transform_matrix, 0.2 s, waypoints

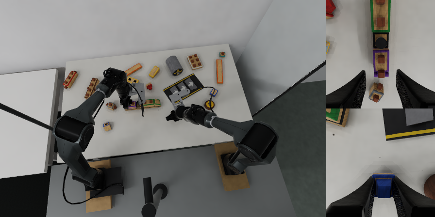R 259 -95 27, 24 7 -97, 31 -95 1, 30. L 338 148 98, 0 0 -100, -100 -2 0, 49. Camera -46 -5 908, 37 -2 -93, -9 -100 -2
right matrix: 0.920 0.307 0.245 0.259 0.299 -0.952 0.069 -0.095 0.254 0.010 -0.967 0.027; gripper: 0.030
left matrix: 0.022 -1.000 -0.001 0.338 -1.000 -0.022 -0.001 0.148 0.001 0.001 -1.000 0.098; gripper: 0.049

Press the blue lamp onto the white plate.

right matrix: 0.917 0.295 0.270 0.290 0.287 -0.955 0.069 -0.100 0.278 0.015 -0.960 0.061; gripper: 0.000
left matrix: 0.023 -1.000 -0.001 0.338 -1.000 -0.023 -0.001 0.148 0.001 0.001 -1.000 0.098
